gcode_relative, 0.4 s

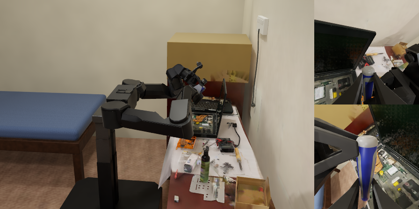R 505 108 222, 21 89 -40, 76 -40 -52, 20. L 531 129 276, 74 -55 -39, -35 -81 47, 17. Base. Camera 503 -1645 807, -12 93 -34, 99 12 0

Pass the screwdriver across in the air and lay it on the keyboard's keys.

T1 G91 G1 X-0.1 Y0.0 Z-0.3 A0.0 B-0.2 C0.1 S0.0
T2 G91 G1 X1.8 Y-2.7 Z-8.9 A0.0 B1.1 C-0.4 S0.0
